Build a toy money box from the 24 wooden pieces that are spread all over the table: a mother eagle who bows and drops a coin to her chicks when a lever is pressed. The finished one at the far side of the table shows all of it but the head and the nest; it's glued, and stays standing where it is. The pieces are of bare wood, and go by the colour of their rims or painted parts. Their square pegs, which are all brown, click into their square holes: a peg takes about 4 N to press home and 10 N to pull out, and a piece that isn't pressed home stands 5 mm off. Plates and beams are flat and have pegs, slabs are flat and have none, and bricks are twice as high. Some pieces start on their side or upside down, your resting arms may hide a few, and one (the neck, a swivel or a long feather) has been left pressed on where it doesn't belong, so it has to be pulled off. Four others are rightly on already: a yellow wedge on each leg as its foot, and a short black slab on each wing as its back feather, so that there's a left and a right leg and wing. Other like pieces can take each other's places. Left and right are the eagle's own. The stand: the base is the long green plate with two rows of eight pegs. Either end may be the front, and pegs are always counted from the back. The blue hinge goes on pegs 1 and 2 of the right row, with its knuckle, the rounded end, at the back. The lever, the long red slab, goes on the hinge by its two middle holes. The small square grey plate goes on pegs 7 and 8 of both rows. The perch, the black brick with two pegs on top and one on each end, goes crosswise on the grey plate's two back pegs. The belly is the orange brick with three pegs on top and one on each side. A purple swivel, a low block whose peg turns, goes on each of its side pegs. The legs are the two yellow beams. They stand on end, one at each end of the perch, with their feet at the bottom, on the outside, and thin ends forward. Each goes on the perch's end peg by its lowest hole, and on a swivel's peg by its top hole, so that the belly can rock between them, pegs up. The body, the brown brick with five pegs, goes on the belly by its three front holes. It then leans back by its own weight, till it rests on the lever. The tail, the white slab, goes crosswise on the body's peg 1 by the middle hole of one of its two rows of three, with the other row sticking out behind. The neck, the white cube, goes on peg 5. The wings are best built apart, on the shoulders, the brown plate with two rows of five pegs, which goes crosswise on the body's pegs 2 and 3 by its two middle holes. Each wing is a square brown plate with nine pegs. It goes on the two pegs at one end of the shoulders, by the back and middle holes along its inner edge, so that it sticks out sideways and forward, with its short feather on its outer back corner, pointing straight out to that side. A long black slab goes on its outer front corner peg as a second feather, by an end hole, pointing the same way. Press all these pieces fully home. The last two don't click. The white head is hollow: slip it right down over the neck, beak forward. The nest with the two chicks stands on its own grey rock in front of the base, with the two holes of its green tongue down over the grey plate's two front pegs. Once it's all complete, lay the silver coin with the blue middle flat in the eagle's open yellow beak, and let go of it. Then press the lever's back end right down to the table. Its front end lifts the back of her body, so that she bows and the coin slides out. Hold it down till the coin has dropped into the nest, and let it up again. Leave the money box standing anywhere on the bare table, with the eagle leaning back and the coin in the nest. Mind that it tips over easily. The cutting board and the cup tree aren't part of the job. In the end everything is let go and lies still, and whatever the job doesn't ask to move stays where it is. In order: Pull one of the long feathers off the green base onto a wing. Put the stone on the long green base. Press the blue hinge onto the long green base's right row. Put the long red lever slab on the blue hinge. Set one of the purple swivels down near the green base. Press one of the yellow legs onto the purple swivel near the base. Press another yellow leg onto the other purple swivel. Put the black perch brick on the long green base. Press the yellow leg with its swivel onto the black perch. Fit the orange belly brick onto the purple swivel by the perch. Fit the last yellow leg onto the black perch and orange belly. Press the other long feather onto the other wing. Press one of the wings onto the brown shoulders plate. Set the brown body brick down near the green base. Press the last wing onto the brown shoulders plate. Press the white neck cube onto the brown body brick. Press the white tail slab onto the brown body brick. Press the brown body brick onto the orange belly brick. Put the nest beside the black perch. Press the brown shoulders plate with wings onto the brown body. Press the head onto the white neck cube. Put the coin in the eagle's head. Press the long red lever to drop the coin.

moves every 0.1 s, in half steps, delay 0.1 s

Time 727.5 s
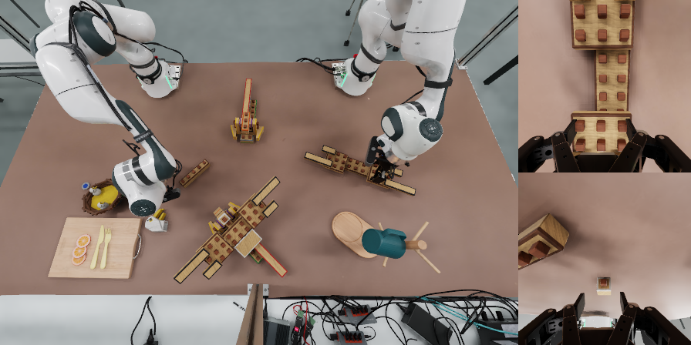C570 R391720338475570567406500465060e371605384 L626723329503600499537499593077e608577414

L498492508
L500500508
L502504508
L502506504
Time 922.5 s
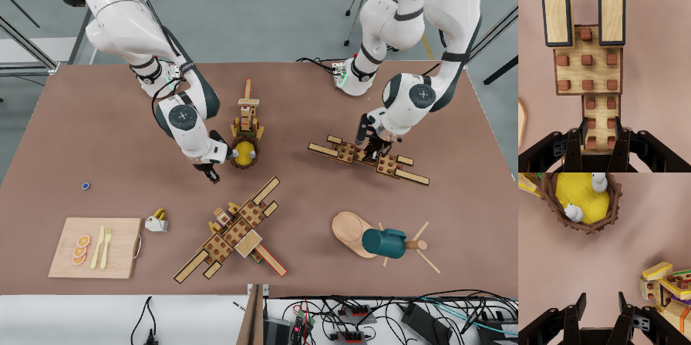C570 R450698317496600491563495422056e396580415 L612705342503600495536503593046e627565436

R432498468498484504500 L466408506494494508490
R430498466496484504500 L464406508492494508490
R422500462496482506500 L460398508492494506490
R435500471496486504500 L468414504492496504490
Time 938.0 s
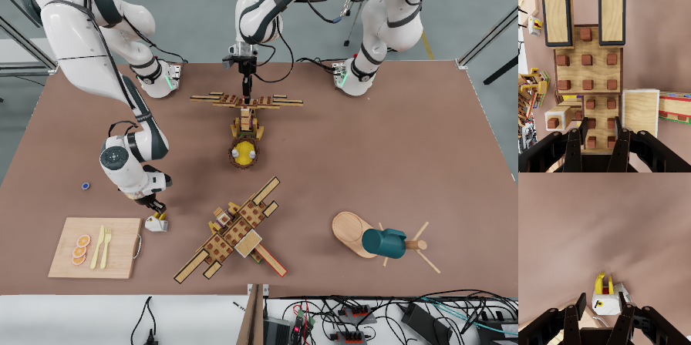C570 R393715287488597478588500453056e382588399 L486696405496583444506556583046e588574440

L496504500
hold
hold
L496498498
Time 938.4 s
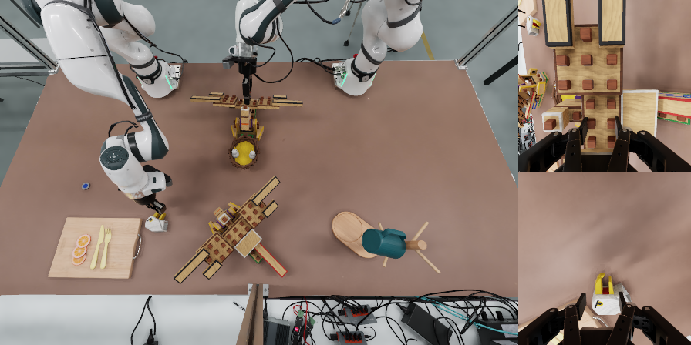C570 R393715287488597478588500453056e382588399 L486697405496583445506556583046e587575440

L496498498
L496498498
L496498498
L496498498
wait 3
L502498504
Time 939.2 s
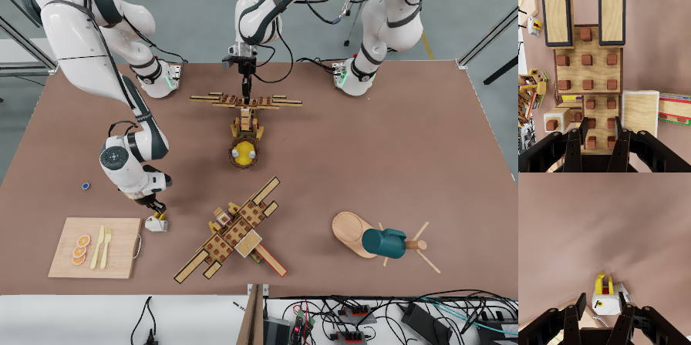C570 R393715287488597478588500453056e382588399 L485697405496583444506556583046e587575440

L502494506
L502496506
L502498504
L502500502
L502502502
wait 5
L502502500
L502504498
L502504498
L502506496
L502508496
L502510494
L504514494
L504514494
L504514494
L504514494
L504514494
L504514494
L504514494
L504514494
L504514494
L502510494
L502504496
L500500498
L500496500
L500490502
L500486506
L501482510
L505478516
L505480516
L507480514
L507480512
L510480509
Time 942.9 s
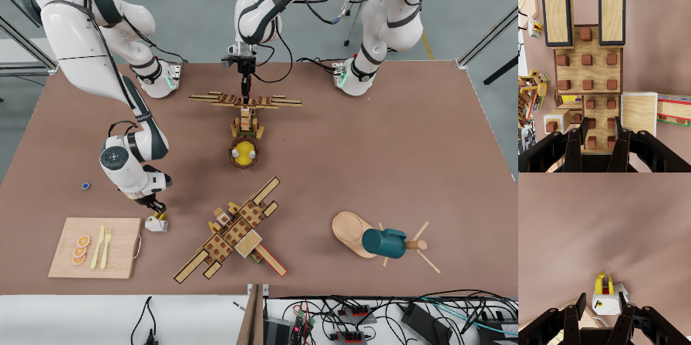C570 R393715287488597478588500453056e382588399 L484696406495583444507556583046e587575440

L510480509
L510480509
L510482509
L510484507
L508490504
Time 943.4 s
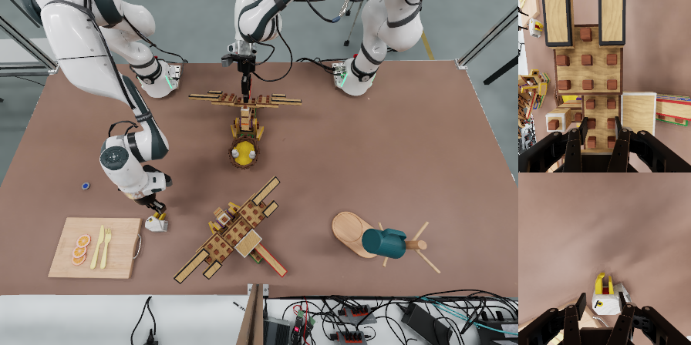C570 R393715287488597478588500453056e382588399 L485695406495583444505556583046e588574440

L508496502
L508504502
L506506502
L506506502
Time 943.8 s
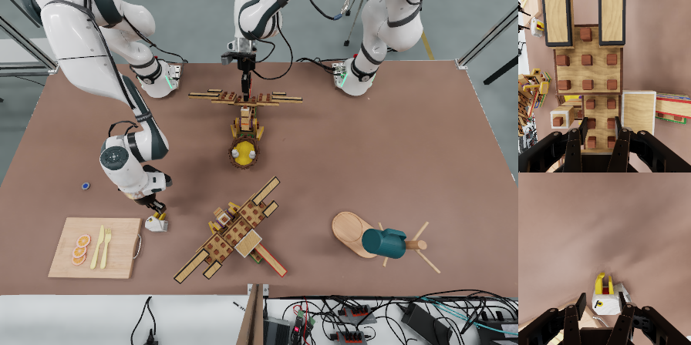C570 R393715287488597478588500453056e382588399 L485693407496583444505556583046e589574441

L504504500
hold
hold
hold
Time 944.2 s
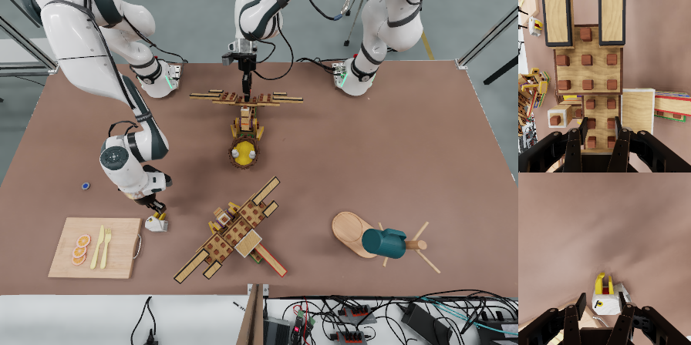C570 R393715287488597478588500453056e382588399 L486694407496583444506556583046e589574441

hold
L498504496
L498508494
L498510492
L496514492
L494514494
L492516494
L490516495
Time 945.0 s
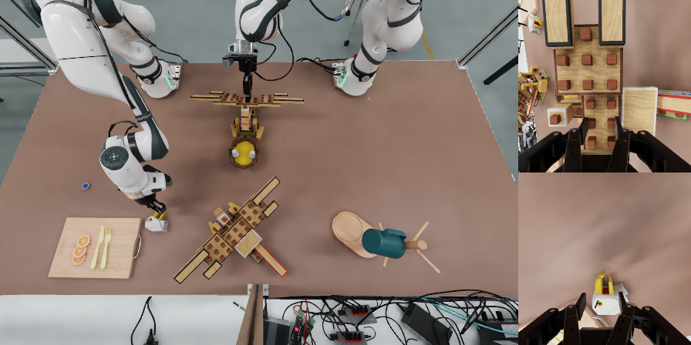C570 R393715287488597478588500453056e382588399 L487695406497583444506556583046e589574441

L490516495
L488516495
L488514497
L488514497
L488514497
L488514497
L488514497
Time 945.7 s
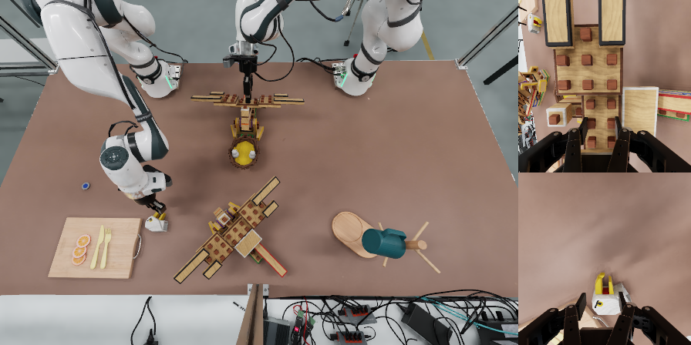C570 R393715287488597478588500453056e382588399 L487695405497583445506555583046e589574440

L488510495
L490506497
L492502498
L492498498
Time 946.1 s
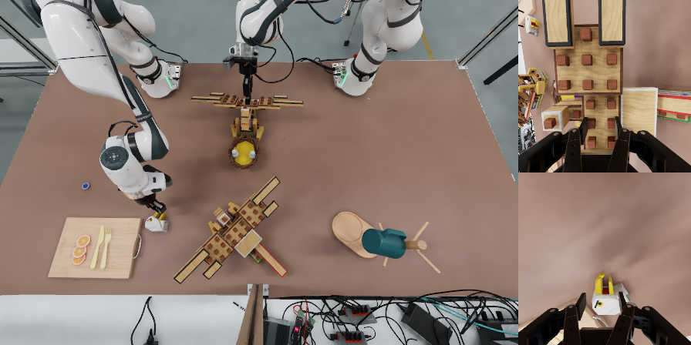C570 R393715287488597478588500453056e382588399 L486697405496583445507555583046e588574440

L492498498
L494498498
L494498500
hold
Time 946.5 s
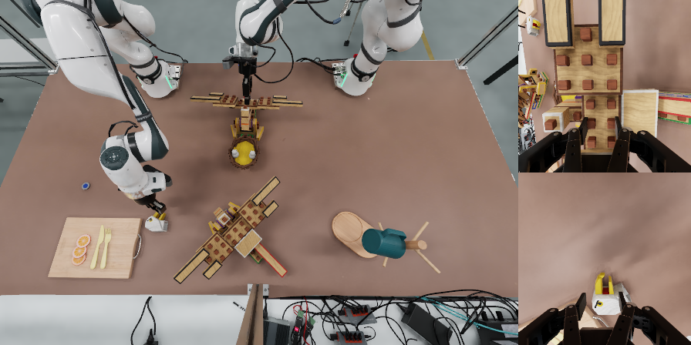C570 R393715287488597478588500453056e382588399 L486697405496583445507555583046e587575440

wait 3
L504496502
L504492504
L504494502
L506496500
L506498498
L506500496
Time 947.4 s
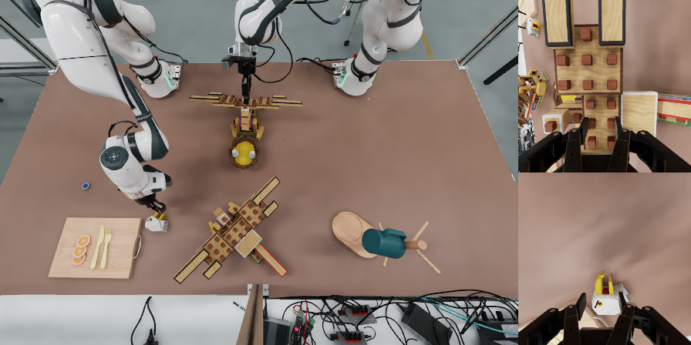C570 R393715287488597478588500453056e382588399 L485697405496583445506555583046e587575440

L506500496
L506500496
L506500498
L506500498
L504500498
L504500498
L504500500
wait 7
L502500500
L502502498
L502504498
L502504496
L502506496
L504508494
L504512492
L504514492
L504514492
L504514492
L504514492
L504514492
L504514492
L504514492
L504514492
L504514492
L502508494
L502504494
L500500498
L500496500
L500490502
L500486506
L501482510
L503478514
L501478514
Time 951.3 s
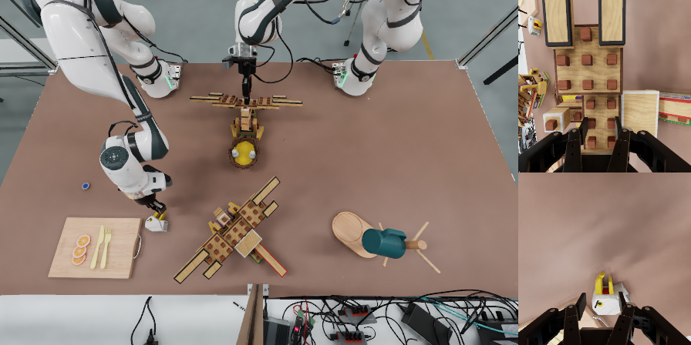C570 R393715287488597478588500453056e382588399 L485697405496583444506556582046e587575440

L501480512
L503482510
L504484508
L504484508
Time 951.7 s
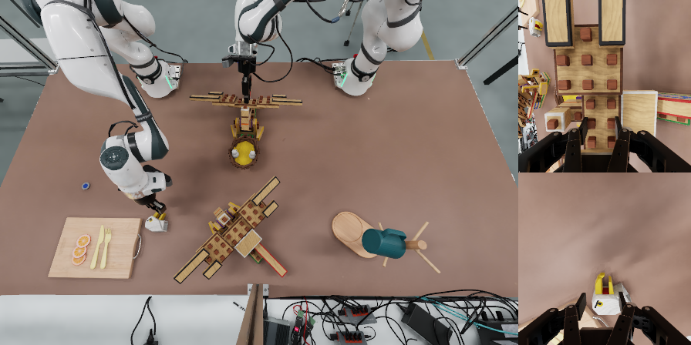C570 R393715287488597478588500453056e382588399 L485696406496582444507557582046e587575440

L504484508
L504486508
L506490506
L506496504
L506500502
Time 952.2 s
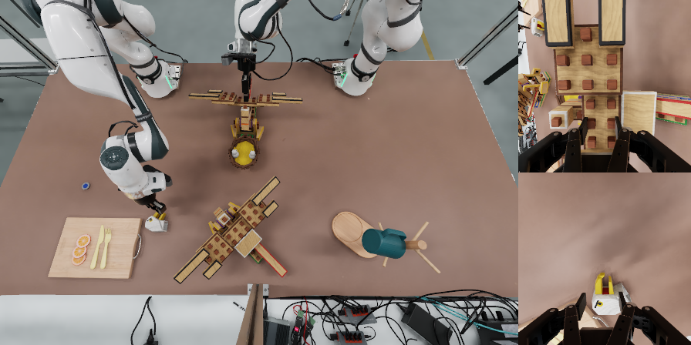C570 R393715287488597478588500453056e382588399 L485694406496583444505556583046e588574441

L506504502
L504504500
hold
hold
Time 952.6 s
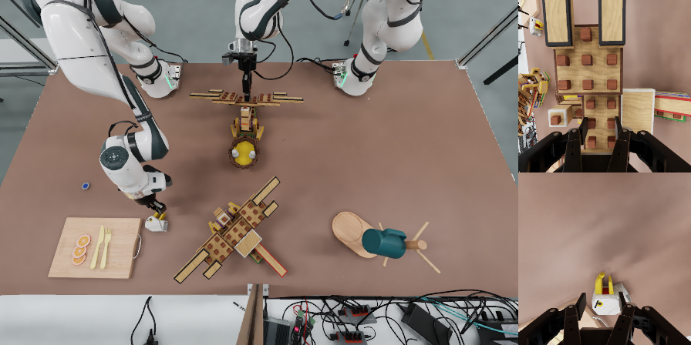C570 R393715287488597478588500453056e382588399 L486694407496583444506556583046e589574441

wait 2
L496504496
L496508494
L496510492
L497514490
L497516490
L495518490
L493518490
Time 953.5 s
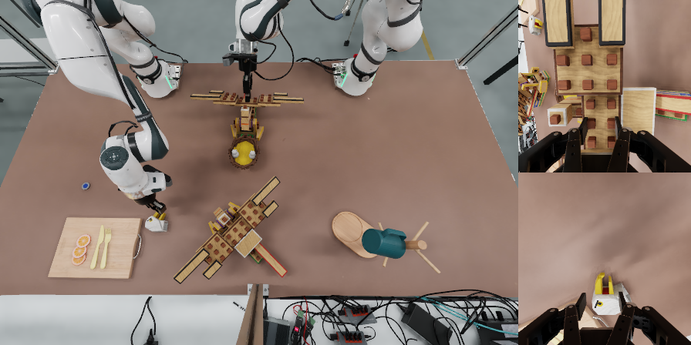C570 R393715287488597478588500453056e382588399 L487694406497583444506556583046e589574441

L490518491
L488518493
L488518493
L488516495
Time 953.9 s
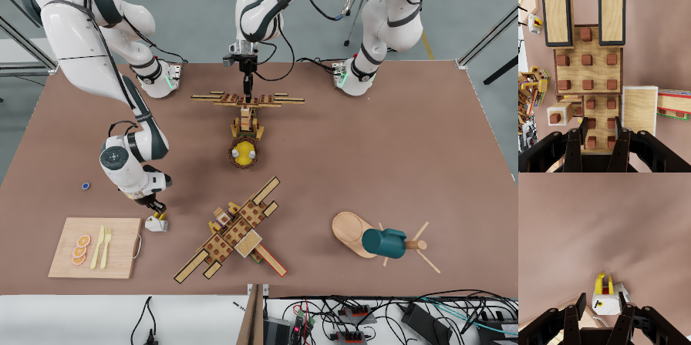C570 R393715287488597478588500453056e382588399 L487695406497583444506556583046e589574441

L486516495
L486516495
L486516495
L488512493
L488506495
L490500495
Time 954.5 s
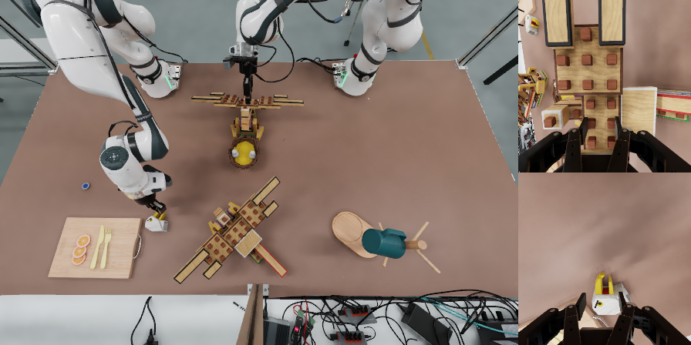C570 R393715287488597478588500453056e382588399 L487697405497583445507555583046e588574440

L492498498
L494498498
L496498500
hold
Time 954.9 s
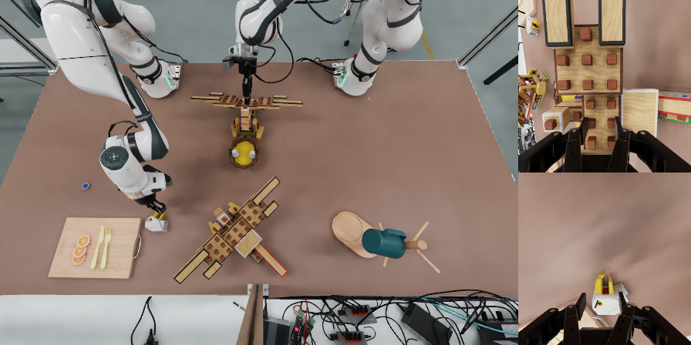C570 R393715287488597478588500453056e382588399 L486697405496583445507555583046e587575440

hold
hold
L502496504
L502492506
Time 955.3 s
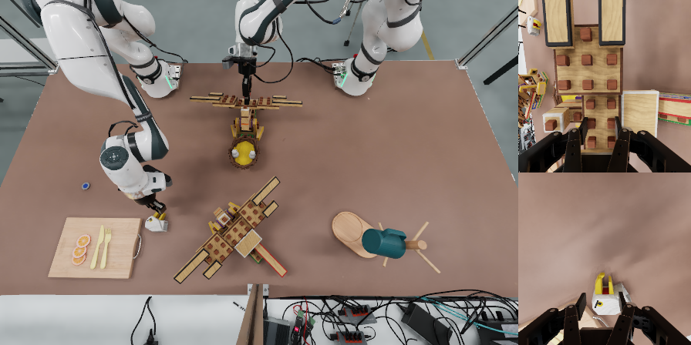C570 R393715287488597478588500453056e382588399 L485697405496583445506556583046e587575440

L502494504
L502496504
L502500502
L502500500
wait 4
L502500500
L502502498
L502502498
L502504496
L502506496
L502508494
L504510492
L504512492
L504512492
L504514492
L504514492
L504514492
L504514492
L504514492
L504514492
L504514492
L502510494
L502504494
L500500498
L500496500
L500490502
L500486506
L503482510
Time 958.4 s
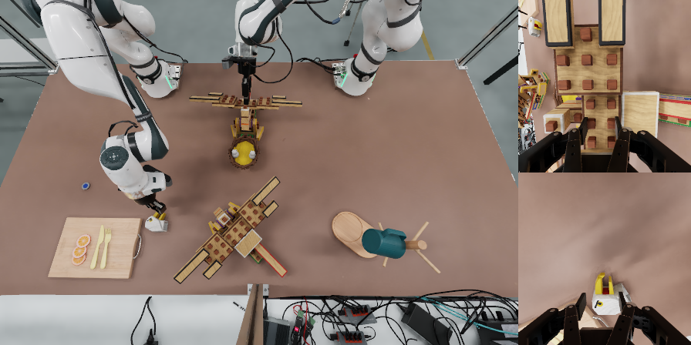C570 R393715287488597478588500453056e382588399 L485697405495583444506556583046e587575440

L507480514
L509482514
L511482513
L511484511
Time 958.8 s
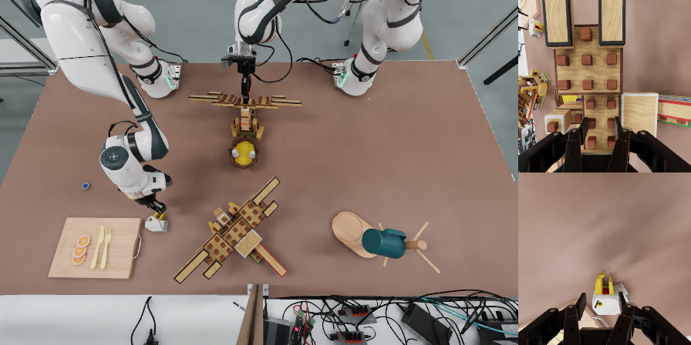C570 R393715287488597478588500453056e382588399 L484696405495583444506556583046e587575440

L512484509
L512484509
L512484509
L512484509
L510486507
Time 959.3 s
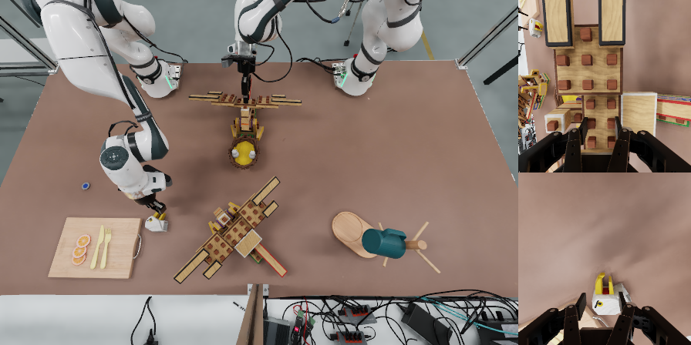C570 R393715287488597478588500453056e382588399 L484696406495583444506556583046e587575440

L510490505
L508496502
L508502502
L508506502
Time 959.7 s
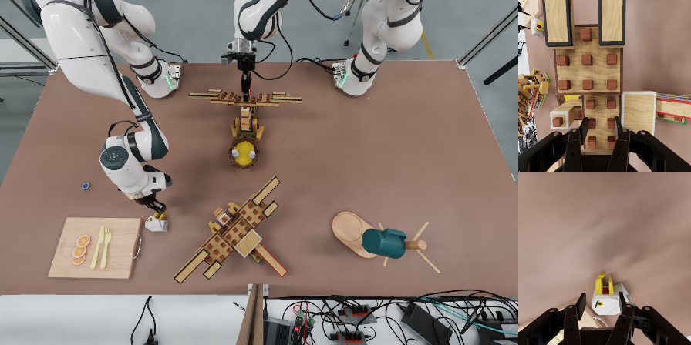C570 R393715287488597478588500453056e382588399 L485693406496583444505556583046e588574441

L506506500
L504504500
hold
hold
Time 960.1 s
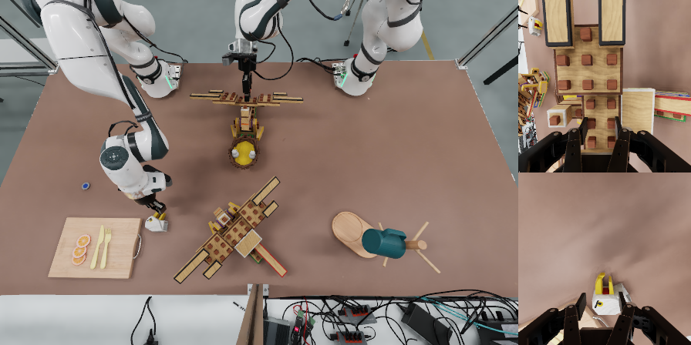C570 R393715287488597478588500453056e382588399 L486694407496583444506556583046e589574441

hold
hold
hold
hold
hold
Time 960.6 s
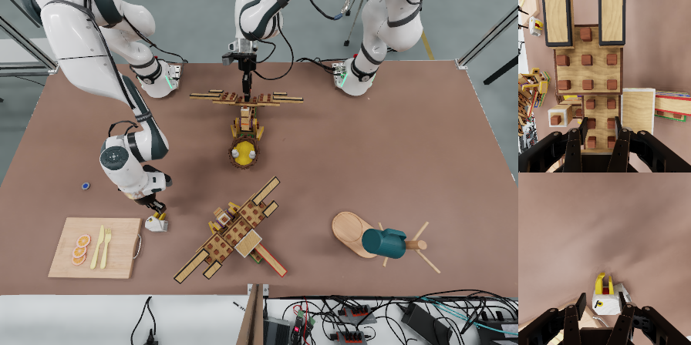C570 R393715287488597478588500453056e382588399 L486694407496583444506556583046e589574441

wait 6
L498504498
L498506496
L498510494
L498512492
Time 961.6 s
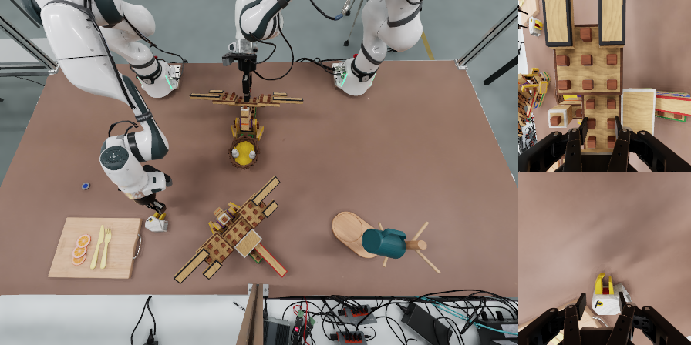C570 R393715287488597478588500453056e382588399 L486694406496583445506555583046e589574441

L496514494
L494514494
L494514494
L492514494
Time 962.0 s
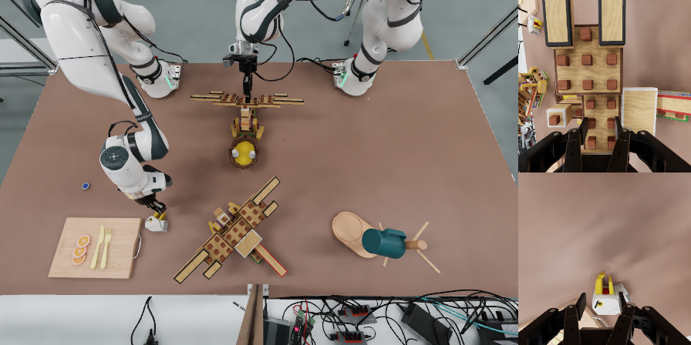C570 R393715287488597478588500453056e382588399 L487695406496583445506555583046e589574441

L492514496
L490512495
L490512497
L490512497
L490512497
L490510497
L490508497
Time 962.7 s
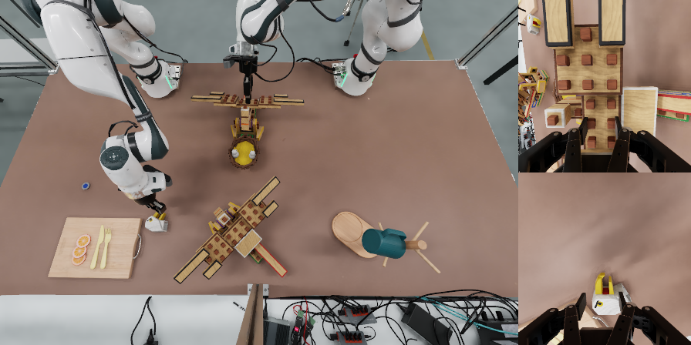C570 R393715287488597478588500453056e382588399 L487696405496584445506555583046e589574440

L490504495
L490500495
L490498497
L492498498
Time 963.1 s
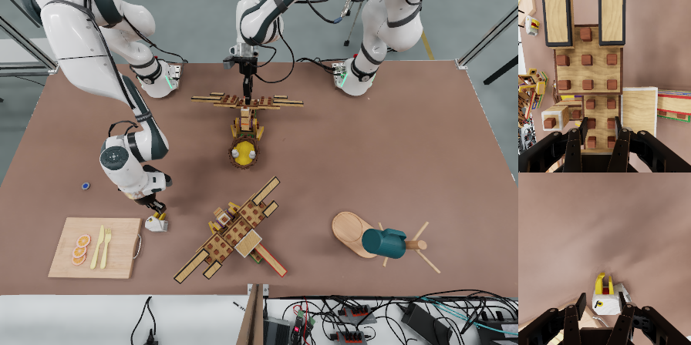C570 R393715287488597478588500453056e382588399 L486697405496583445508555583046e588574440

L494498500
hold
hold
hold
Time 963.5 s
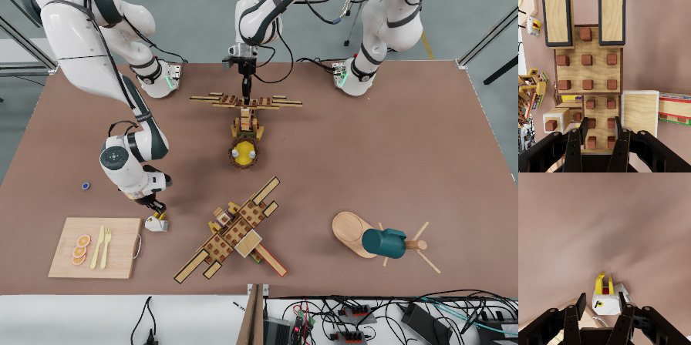C570 R393715287488597478588500453056e382588399 L485697405496583445506555583046e587575440

hold
L504496502
L504492506
L504494504
L506496500
L506498498
L506500496
